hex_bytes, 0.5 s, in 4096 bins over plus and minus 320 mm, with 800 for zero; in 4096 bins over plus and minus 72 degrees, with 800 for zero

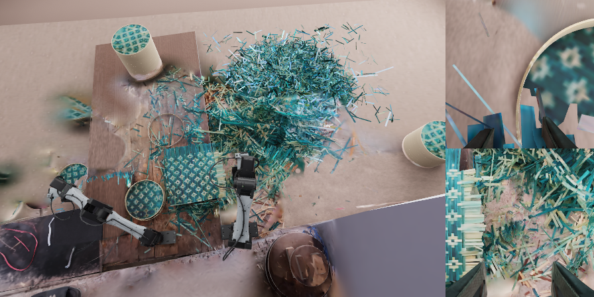R 41 1139 304, -6 87 49, 99 0 12, 50. L -1028 1450 233, -62 78 -8, -12 1 99, 31. Camera 1453, -4 94 34, 100 5 0

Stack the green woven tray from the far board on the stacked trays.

8008008008008008007ED7997FF8EE7FE800802AC8
